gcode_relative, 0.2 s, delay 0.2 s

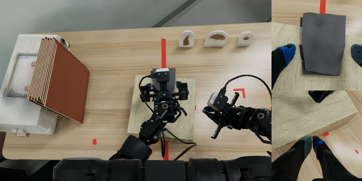R 243 -143 137, 39 63 -67, 85 -53 0, 0. L 357 -7 102, 74 1 -67, 4 -100 3, 94. Camera 1 5 928, 37 10 -92, 2 -99 -11

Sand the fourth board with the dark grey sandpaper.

T1 G91 G1 X-0.1 Y1.2 Z0.4 A0.2 B-0.4 C0.1 S0.0
T2 G91 G1 X0.0 Y0.5 Z-6.1 A0.0 B-0.3 C0.0 S94.6
